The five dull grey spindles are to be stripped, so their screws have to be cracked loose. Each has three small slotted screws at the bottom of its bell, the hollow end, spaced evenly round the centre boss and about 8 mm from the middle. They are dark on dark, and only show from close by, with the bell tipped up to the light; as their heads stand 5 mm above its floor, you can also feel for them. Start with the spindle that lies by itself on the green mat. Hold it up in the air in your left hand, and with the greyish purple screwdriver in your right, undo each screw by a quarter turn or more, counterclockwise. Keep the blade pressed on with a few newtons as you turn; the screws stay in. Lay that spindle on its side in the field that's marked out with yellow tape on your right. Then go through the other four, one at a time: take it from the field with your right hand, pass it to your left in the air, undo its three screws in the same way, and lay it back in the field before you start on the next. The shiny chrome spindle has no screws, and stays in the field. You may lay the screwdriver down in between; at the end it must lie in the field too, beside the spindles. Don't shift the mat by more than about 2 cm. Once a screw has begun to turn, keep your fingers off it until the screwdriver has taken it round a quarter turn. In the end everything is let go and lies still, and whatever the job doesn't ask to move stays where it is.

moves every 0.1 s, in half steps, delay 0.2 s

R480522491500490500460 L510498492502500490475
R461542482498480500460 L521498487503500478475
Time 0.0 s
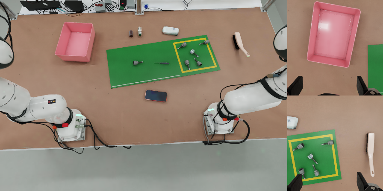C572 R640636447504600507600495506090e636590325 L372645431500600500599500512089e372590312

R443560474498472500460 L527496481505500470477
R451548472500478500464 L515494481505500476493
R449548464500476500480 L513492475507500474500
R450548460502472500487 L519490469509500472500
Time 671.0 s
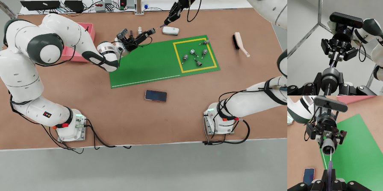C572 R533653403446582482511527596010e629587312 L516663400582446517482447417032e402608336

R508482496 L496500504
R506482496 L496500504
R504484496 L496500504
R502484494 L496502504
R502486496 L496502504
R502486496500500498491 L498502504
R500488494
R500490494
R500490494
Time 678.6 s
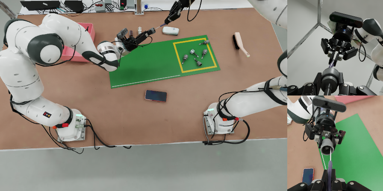C572 R534652404447583483512527596010e629587311 L516662400582446516482448417032e402608336

hold
hold
hold
hold
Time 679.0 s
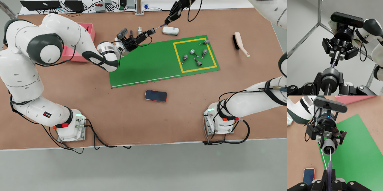C572 R534652403446583483512527596010e629587311 L516663400582446517482447417032e402608336

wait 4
R498500504
R496500506
R496502506
R494504506
R494504506
R494506506
R494506506
R494508508
R494508508
R492508508
R494508508
R494508508
R494508508
R494508508
R494508508
R494506508
R494506508 L502496500
R496504506 L502496500
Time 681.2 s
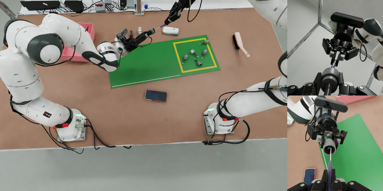C572 R533653403446582482511528595010e629587311 L515663400583446517482447417032e402608336

R496502506 L504494498
R498502504 L504494496
R498502504 L504494496
R498502504 L504494496
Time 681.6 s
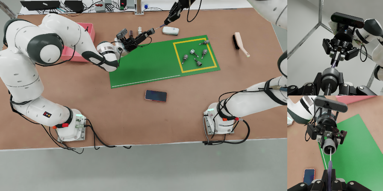C572 R533653403446582483511528595010e629587311 L515663400583446517483447417032e401608336

R498502504 L504494496
R504498504 L504494496
R510494506 L504494496
R514490507 L504494496
R518486505 L504494496
R514484503 L504498498
R512484499 L498504504
R508486498 L498508504
R506488498 L498508504
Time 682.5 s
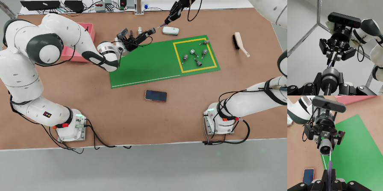C572 R534653404446582483511527596010e629587311 L516662399582445516482448417032e401608336

R504488496500502498491 L498508504
R502490496 L498508504
R502490496 L498508504
R502492498 L498508504
R502492496 L498508504
R502494496 L500506502
R502494494 L500506500
R502494494 L500506500
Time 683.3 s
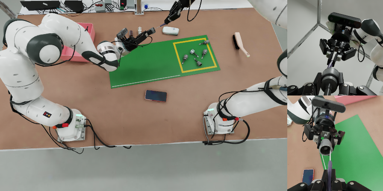C572 R533653404446582483512527596010e629587312 L516662400582446516482448417032e401608336

R502492494 L500504500
R502492494
R502490492
R502490492
R502490492
R502490492
R504492492
R506494492
R508496492
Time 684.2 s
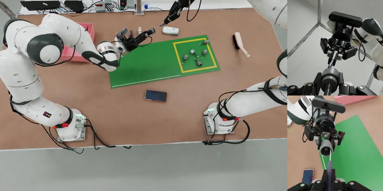C572 R533653404446582483512527596010e629587312 L516663400583446517483448417032e402608336

R508498494
R508500496
R508502498
R506504500
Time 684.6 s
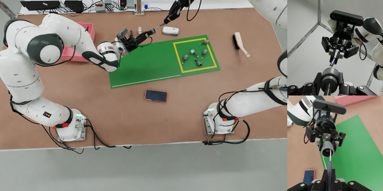C572 R533652404446582483512527595010e629587311 L516663400583446517482447417032e402608336

R506504500
R504504500
R502504498
hold
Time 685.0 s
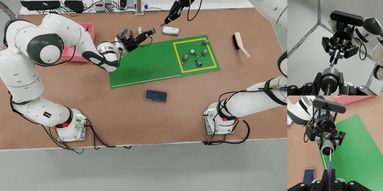C572 R534652404446583483513527595010e629587311 L516663400583446517482447417032e402608336

R500504498
hold
hold
hold
hold
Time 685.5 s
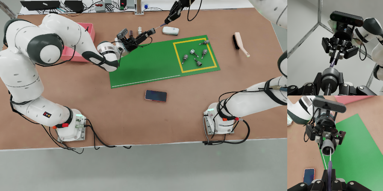C572 R534652404446583483512528595010e629587311 L516663400583446517482447417032e402608336

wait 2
R498500502
hold
R496502502
R496502502
R496504502
R496506502
R496506502
R496506502
R494504502
R494504504
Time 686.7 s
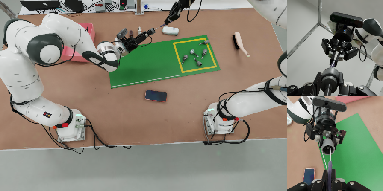C572 R533653403447583483513528595010e629587311 L515663400582446517482448417032e402608336

R496502504
R496502504
R496502504
R496502504
R496502502
R496502502
hold
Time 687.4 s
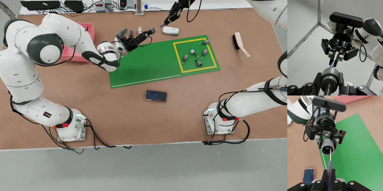C572 R533653403447583483513527595010e629587311 L515663400582446517482448417032e402608336

hold
R502498502
R508494502
R512490502
R516486503
R514484503
R512482501
R510486498
R508488498
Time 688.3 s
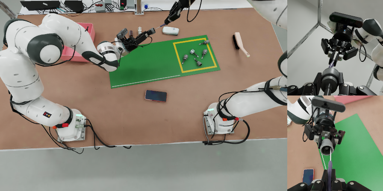C572 R534653404446583484513527595010e629587311 L516663400582446517482448417032e402608336

R506490496
R504492496
R504494496
R504496496500500500491
R502496496
R502498496
hold
R502500498
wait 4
R502498498
R502498498
R502498498
R504498498
R504498500
hold
hold
hold
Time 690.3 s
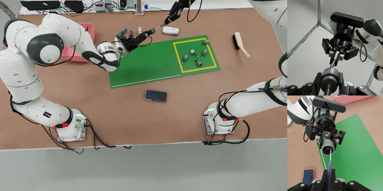C572 R534652403446583484513527596010e629587310 L515663400582446517482447417032e402608336

hold
hold
hold
R498498500
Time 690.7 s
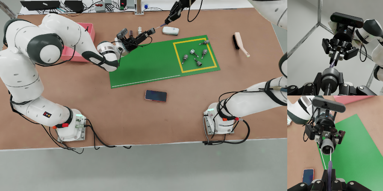C572 R534652403446583484513527596010e629587310 L515663400582446517482447417032e402608336

R496498502
R494500502
R494500502
R494502502
R494502502
R494504504
R494504504
R494506504
R494506504
R494504504
R496504506
R496502506
R496502506
R496502504
R496502504
R496502504
R496502504
R496502502
hold
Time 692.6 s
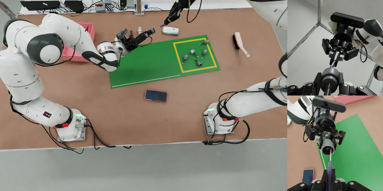C572 R533653403446583484513526596010e629587310 L515663400582446517482447417032e402608336

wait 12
L502500496
L502500496
L502500496
R504494500 L502500496
R508492500 L502500496
R512486501 L502500496
R516482501
R514482501
R512484499
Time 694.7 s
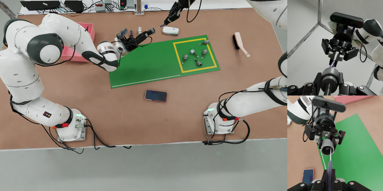C572 R533653404446583484513527596010e629587311 L516663400582446517482447417032e402608336

R510488498 L498502504
R510490498 L496502506
R508492498 L496502506
R506494498 L496502504
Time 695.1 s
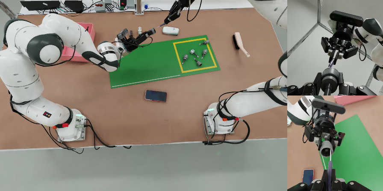C572 R533652404446583484513526596010e629587311 L516662399582446516482447417032e402608336

R506496498 L498502504
R506496498 L498502504
R506498500
R506498500
R506498500
R506498500
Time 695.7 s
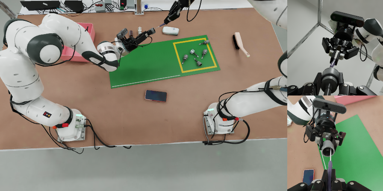C572 R533652403446583484512527596010e629587311 L515663400582446517482447417032e402608336

R508496500
R508496500
R508496500
R508496500
R508496500
R508496500
R508496500
R506496498
R504496498
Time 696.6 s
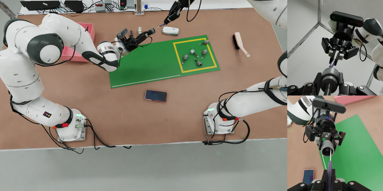C572 R533652404446583484513527595010e629587311 L516663400582446517482447417032e402608336

R504496496
R504498496
R504498496
R504500496
R504502496
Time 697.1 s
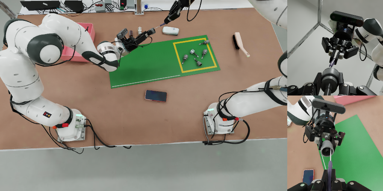C572 R533652404446583484513527595010e629587311 L516663400583446517482447417032e402608336

R504504496
R504504496
R504504496
R504504496
R502504496
R502502496
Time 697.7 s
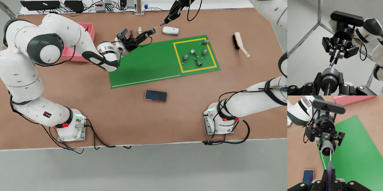C572 R533651404446583484513527595010e629587311 L516663400583446517482447417032e402608336

hold
hold
hold
hold
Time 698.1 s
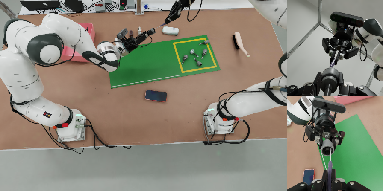C572 R534652403446583484513527595010e629587310 L516663400583446517482447417032e402608336

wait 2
R498502502
R498502504
R498504504
R498504504
R496506504
R496506504
R496506504
R494506504
R494506506
R494506506
R494506508
R496504508
R496504508
R496504508
R496504508
R496504508
R496502506
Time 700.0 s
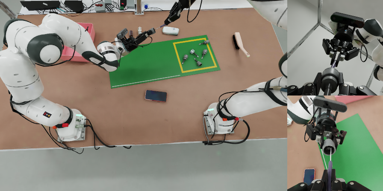C572 R533652403446583484513527595010e629587310 L516663400582446517482447417032e402608336

R496502506
R496502504
R496502504
R496500502
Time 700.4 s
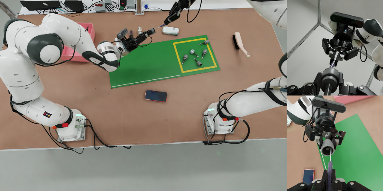C572 R533653403446583484513527595010e629587310 L516663400582446517482447417032e402608336

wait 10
R498500500
R496502500
R494502500
R494502498
R494502498
R494502498
R494502498
R494502498
R494502498
R494502498
R494502498
R494502498
R494502498
R494502498
R494502498506494500491 L500496500490506498490
R494502498512490501491 L498496500478514495490
R494502498518488503491 L498496500468520493490
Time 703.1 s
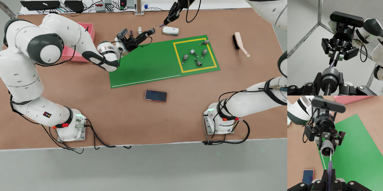C572 R533653404446583484513526596010e629587311 L516663400583446517482447417032e402608336

R494502496520488503491 L498494500462522492490
R496504494522488503491 L500494498460524492490
R500504490524488503491 L502494494460526492490
R503504486524488503491 L506494492460526492490
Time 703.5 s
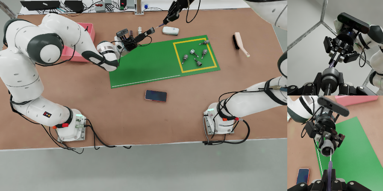C572 R532653405446583487507520598010e629587311 L515663401582446517474437426032e401608337

R507504482524490503491 L508494490460526494490
R507504482524490503491 L510494488460528494490
R509504482524490503491 L510494488460528494490
R509504482524488505491 L510494488460528494490
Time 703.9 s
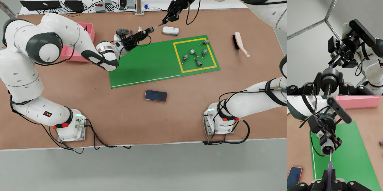C572 R531653405445583492499510600010e629587309 L514663402582446519464426443032e400608337

R509504482524488505491 L511494486460528494490
R509506482524488505491 L510494488460528496490
R507506482524490505491 L508494488460528496490
R507504482522490505491 L508492488460530494490
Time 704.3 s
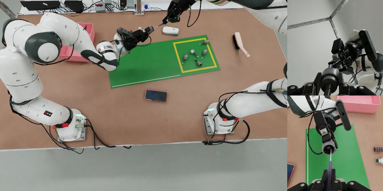C572 R531654405444583497492498600010e631586306 L514662403582446519455419463032e400608337

R507504480522490505491 L509492486462530494490
R507504480522490507491 L509490484462530494490
R507504480522490507491 L509492484462530496490
R509506480522490507491 L509492484462530496490
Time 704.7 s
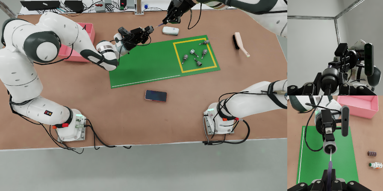C572 R531654406443582503486487598010e632586303 L514663404582447521449415485032e399608338

R509504480520490507491 L509492484464530494490
R507504480520490507491 L509490484464532494490
R507504480520490509491 L509490482464532494490
R509506480522488509491 L509492484464532496490
